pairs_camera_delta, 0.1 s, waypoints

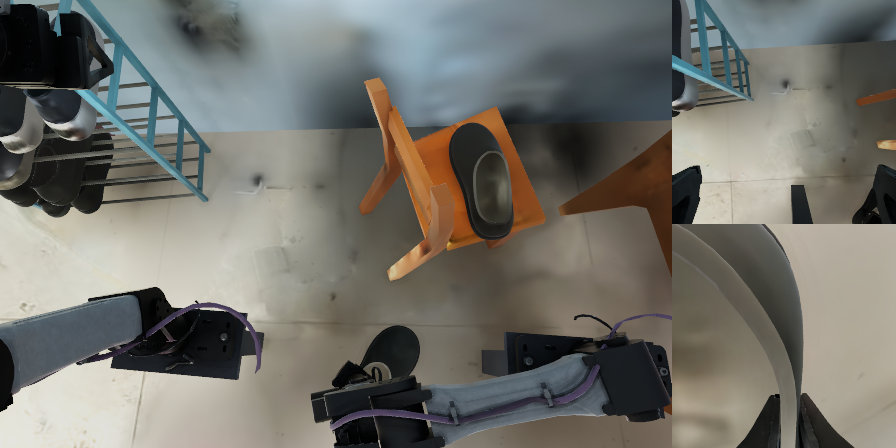R 46 376 955, -3 15 99, -78 -62 7, 8. L -303 -176 435, 9 -18 98, 100 4 -9, 90. Camera 1079, -8 -30 -95

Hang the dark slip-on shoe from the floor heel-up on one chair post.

R: position x=-41 y=-10 z=-62 rotation rx=-0.2 ry=-4.4 rz=+2.1 grip=-8
